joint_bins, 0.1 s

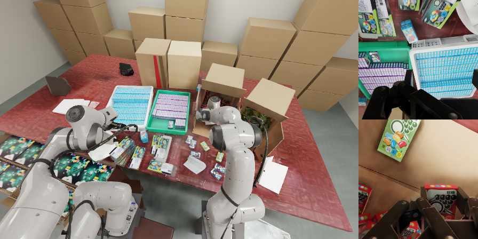R joints 11 33 -7 -104 2 146 -5, 688 -258 90, 15 -3 -99, -13 99 -5, 45. L joints 3 -62 7 -161 4 127 6, 353 360 394, 47 2 -88, 2 100 3, 88. Camera -114 -45 1078, 64 4 -77, 9 -100 2

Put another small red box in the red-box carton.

131 130 123 130 128 134 138 14 128 128 128 128 128 128 128 254
